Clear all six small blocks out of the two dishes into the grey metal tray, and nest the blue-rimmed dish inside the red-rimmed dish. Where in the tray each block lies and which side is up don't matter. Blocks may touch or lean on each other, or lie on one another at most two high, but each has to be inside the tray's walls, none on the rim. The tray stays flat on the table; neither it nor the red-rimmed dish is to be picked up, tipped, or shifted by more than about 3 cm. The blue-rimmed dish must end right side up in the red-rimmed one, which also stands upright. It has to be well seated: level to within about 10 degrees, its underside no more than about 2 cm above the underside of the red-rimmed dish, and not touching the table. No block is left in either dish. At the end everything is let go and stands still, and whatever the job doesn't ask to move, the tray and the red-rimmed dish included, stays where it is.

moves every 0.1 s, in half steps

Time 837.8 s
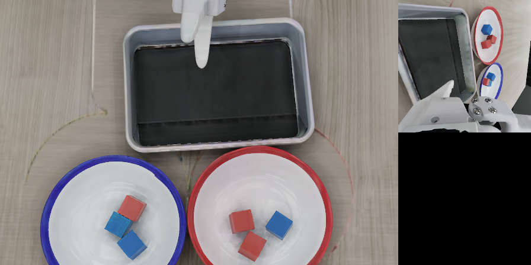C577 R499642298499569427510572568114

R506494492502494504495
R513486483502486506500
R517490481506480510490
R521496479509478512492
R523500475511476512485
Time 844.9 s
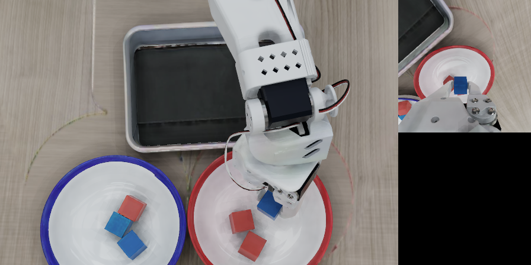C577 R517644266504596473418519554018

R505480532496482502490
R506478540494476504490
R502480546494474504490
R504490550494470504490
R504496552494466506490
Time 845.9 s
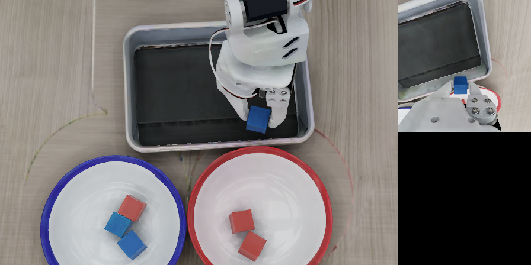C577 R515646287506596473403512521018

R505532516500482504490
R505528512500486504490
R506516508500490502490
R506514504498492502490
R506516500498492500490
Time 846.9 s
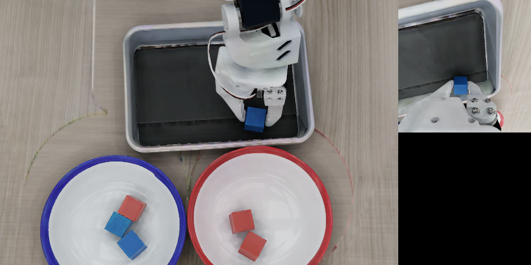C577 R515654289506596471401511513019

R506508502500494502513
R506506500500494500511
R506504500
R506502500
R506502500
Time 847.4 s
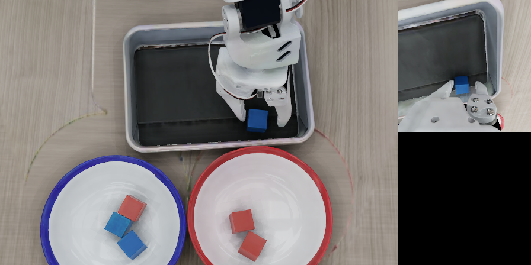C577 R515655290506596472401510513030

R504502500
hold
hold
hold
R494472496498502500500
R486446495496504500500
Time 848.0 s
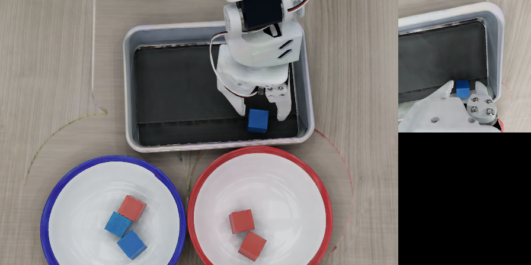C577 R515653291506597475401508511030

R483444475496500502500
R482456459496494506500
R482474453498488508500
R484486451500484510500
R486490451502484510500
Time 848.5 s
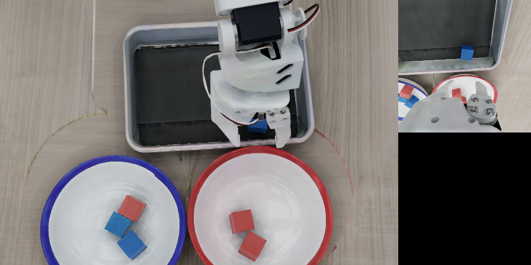C577 R513644280504596471400503496030

R486492455502484510500
R486496459502484508500
R486498461500488506500
R489500476
R489504482502498502500
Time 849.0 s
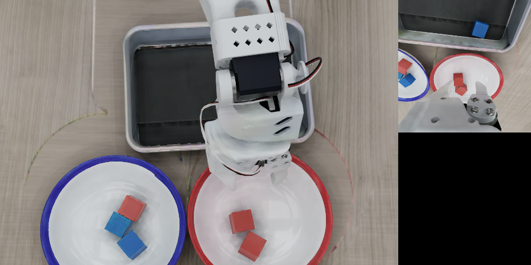C577 R512643270502596471401497483030

R489504478502496504500
R489504478
R489502488
R490504494500502502500
R492508494
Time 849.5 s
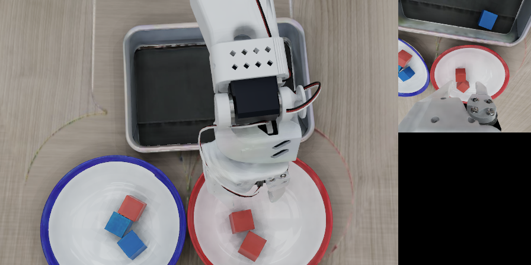C577 R511644267501596472402496480030

R492510490
R491508486
R491508488
R490506494
R492502496
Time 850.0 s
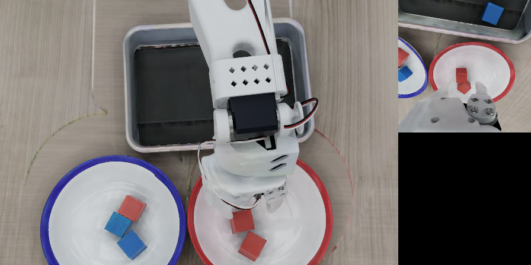C577 R511646264501596471402495480030

R492498496
R492500500
R490500502
R492498500
R494498500
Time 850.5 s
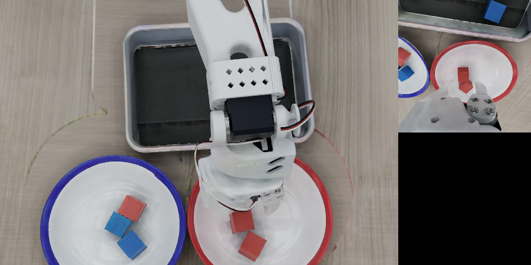C577 R510646264501596471402495481030

hold
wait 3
R500514502502498500500
R500526502504498502500
R498530496500498500500
R498530490
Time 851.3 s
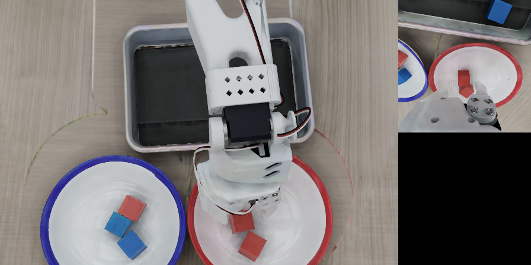C577 R510650264501596472402495480030

R498526492
R500522492
R500512492496500500500
R500506494
R500502496498500500469
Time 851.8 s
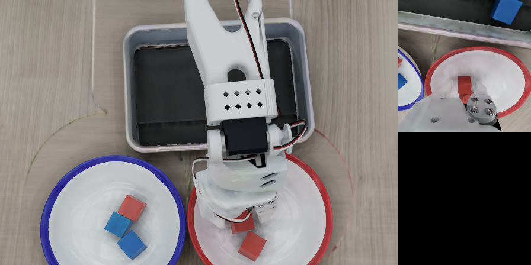C577 R509654263500596472402495480024

R500502496498500500469
R500502496498500500482
R500504498498500500482
R500502498498500500482
R500482504
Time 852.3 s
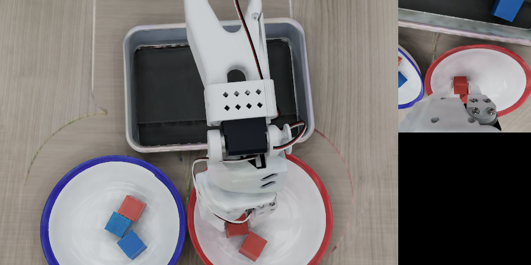C577 R509654262500596471402494481018

R500464510
R499450522502502500490
R497438524
R499460514
R498486504
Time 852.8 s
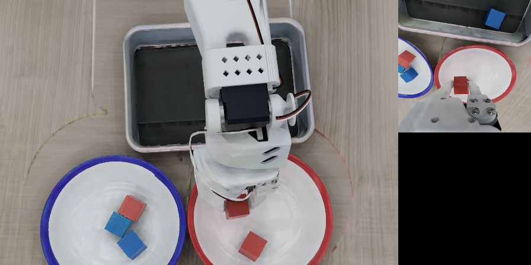C577 R509645266501596472402495481018

R498498504
R500496504
R500496504
R500496502
hold
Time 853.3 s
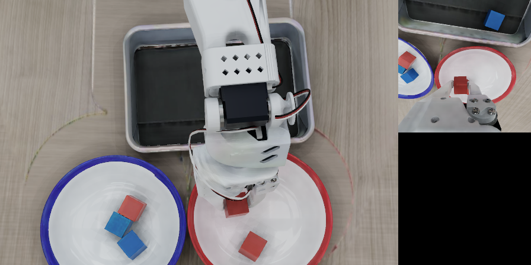C577 R509645266501596472402495481018

hold
hold
R491490514500508498490
R479482529498516496490
R474484535496520496490
R476490537496522496490
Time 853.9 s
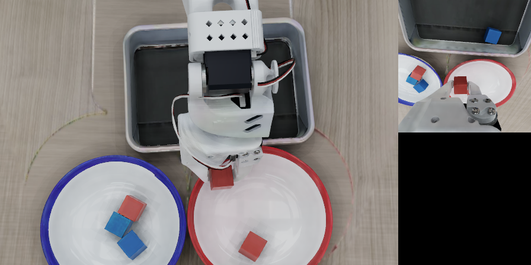C577 R505643274499596474401497490018

R474500541496524494490
R470506543496526494490
R470514545498530494490
R472518543498530494490
R481512525498518496490
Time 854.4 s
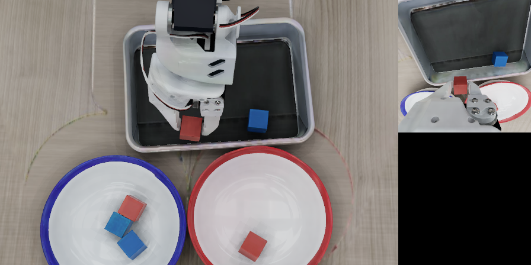C577 R498646285497597474401500512018

R489518515498514498490
R491526514498514498490
R491526516502512498490
R492520510500510498490
R496512504498506498490
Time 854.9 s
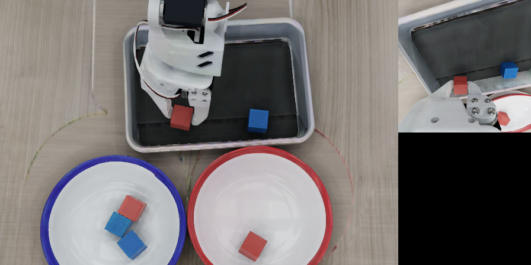C577 R496651289496597475402501520018

R496512502
R498512498498504500490
R498516500
R498518502
R498518502
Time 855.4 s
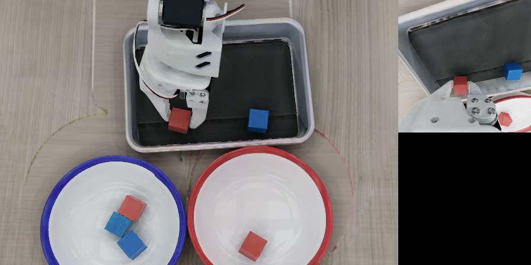C577 R495653289495596472402501520018

R500518502
R500512502500504498514
R500508502502504498513
R500506500500502500511
R500504500
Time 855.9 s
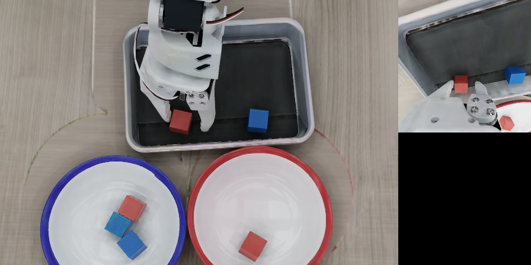C577 R495655289495596472402501521030

R500504500
hold
hold
hold
hold
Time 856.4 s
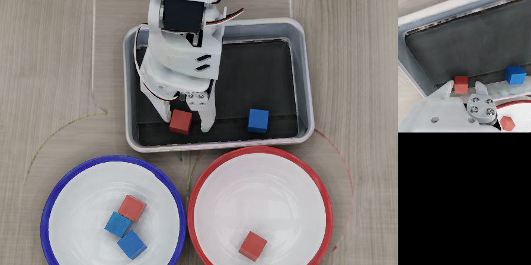C577 R495655289495596472402502522030

R494472498500504500500
R486442499498508500500
R479444479498514498500
R476462461500516498500
R476480457502516498500
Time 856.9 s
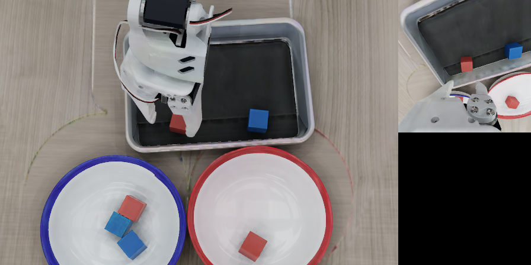C577 R491646285494596474405502531030

R476492457506514498500
R476496457506512498500
R478500459504512498500
R482502463504510498500
R484500467504508498500
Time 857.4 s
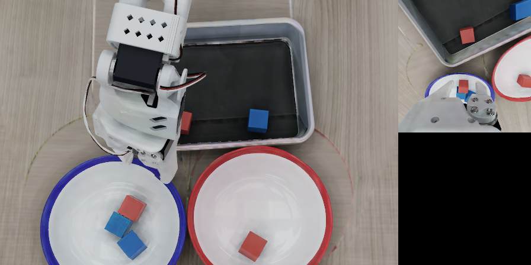C577 R486645274493597478409503541030

R489500480502506500500
R491502484
R491502484502504500500
R491502486
R496500492
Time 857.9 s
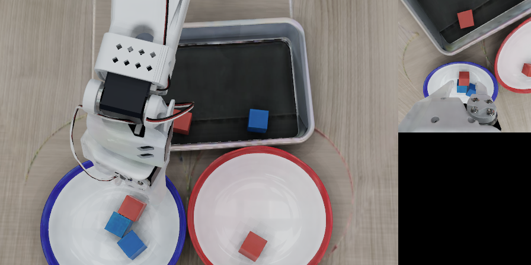C577 R484645269492597479410503544030

R496502492
R496504490
R494508490500502500500
R496508492
R496504494
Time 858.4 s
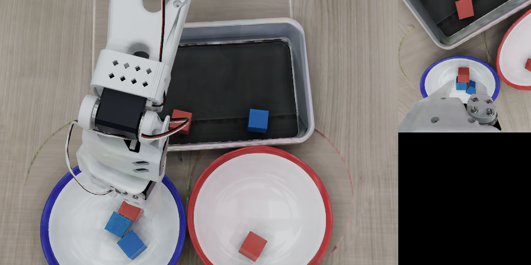C577 R483647267492597478411503545030

hold
hold
hold
hold
hold
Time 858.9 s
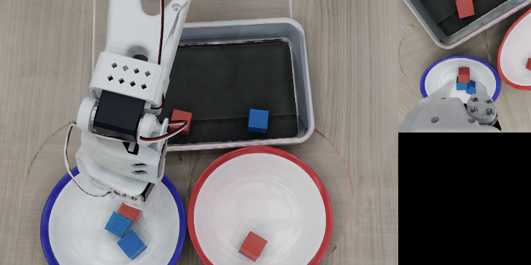C577 R482647267492597479411502545030

hold
hold
R500508498500498500500
R500516494500494502500
R500524494502496500500
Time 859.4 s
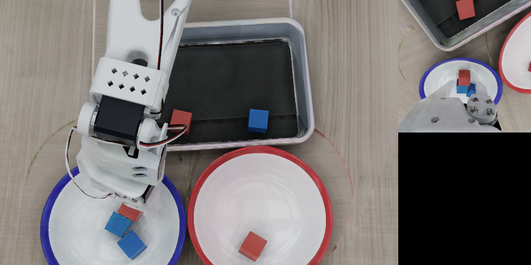C577 R482649267492598481411502545030

R500526494
R500522492
R500518492
R500514494498496502500
R498504494
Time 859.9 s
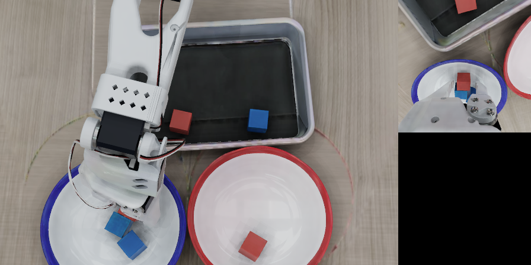C577 R482653265492598480411502545030

R500500496496498502469
R500500498498498500469
R500500498500498500482
R500498498498498500482
R500500500500498500482
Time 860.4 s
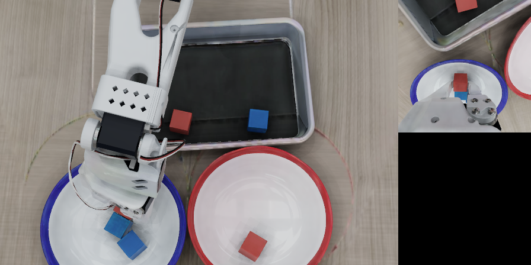C577 R482654265492598479411502545018

R504482504
R506462508
R511448514
R515440517498496500490
R513464511
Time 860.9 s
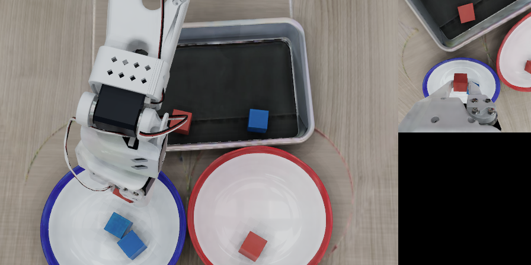C577 R483645268492598480411502545018

R506488502
R506500502
R506498500
R506498500
R506496500
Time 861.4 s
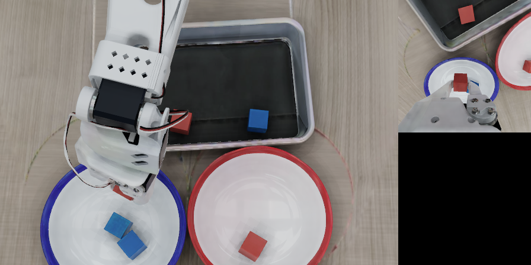C577 R483644268492598480410502544018

R504498500
hold
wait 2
R507492512
R509484524498496500490
R509484528494492502490
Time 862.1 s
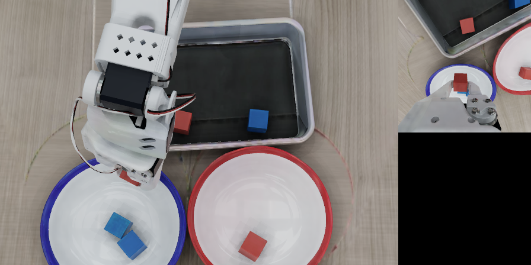C577 R485643272493598481409502542018

R512490534496492502490
R514496539498490502490
R514500541498488502490
R516504545498488502490
R516508547496486502490
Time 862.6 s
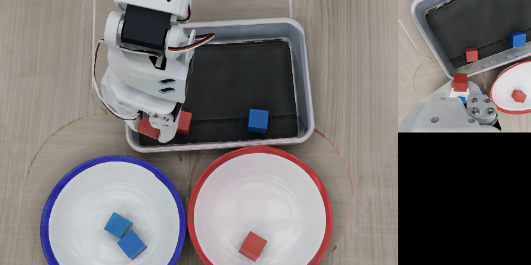C577 R489643284494598481405501532018

R516514549498486502490
R518516549498486502490
R511510528496492502490
R507514518498494500490
R507522520500494502490
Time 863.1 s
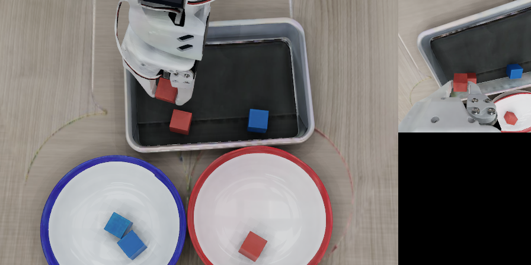C577 R492648294495598481403500523018

R507522522500494500490
R505516514
R502516506498498500490
R500516502
R500514502
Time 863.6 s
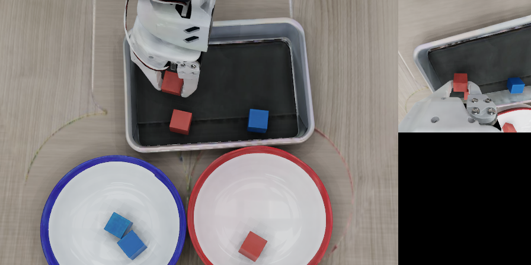C577 R493652297495598479402499520018

R500516502
R500516502502498500490
R500516504
R500512502502500500517
R500508502502500500517
